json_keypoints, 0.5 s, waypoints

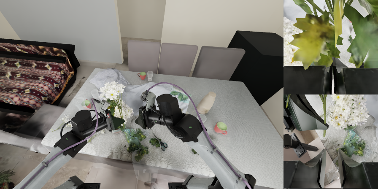R 247 -26 388, 46 76 -45, 74 -61 -27, 23. L 272 62 339, 59 -79 -18, -66 -60 46, 0. Camera -55 -34 893, 68 -1 -73, -1 -100 1
{"right": {"points": [191.6, -117.2, 442.0, 231.4, -12.7, 393.6, 263.3, -39.1, 381.9]}, "left": {"points": [201.0, 156.3, 360.4, 265.3, 55.9, 343.5, 278.5, 67.9, 334.2]}}

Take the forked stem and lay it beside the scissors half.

{"right": {"points": [204.5, -91.3, 447.9, 250.2, 13.2, 405.2, 280.9, -13.1, 394.2]}, "left": {"points": [208.1, 141.5, 360.3, 271.1, 40.0, 345.5, 284.5, 51.7, 336.2]}}
